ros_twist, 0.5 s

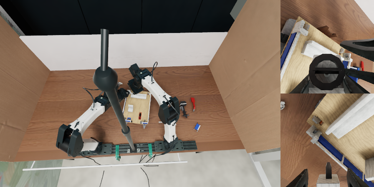R 362 -7 209, 18 33 -93, -81 -48 -33, 46. L 332 33 211, 56 -53 -64, 14 -70 70, 34. Camera -149 -35 1010, 51 -3 -86, -5 -100 0

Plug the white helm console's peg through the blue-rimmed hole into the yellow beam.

right_twist: {linear: {x: -0.009, y: -0.046, z: 0.096}, angular: {x: 0.04, y: -0.04, z: 0.05}}
right_gripper: {position: 0.046}
left_twist: {linear: {x: 0.001, y: -0.002, z: 0.003}, angular: {x: -0.01, y: -0.01, z: 0.00}}
left_gripper: {position: 0.000}
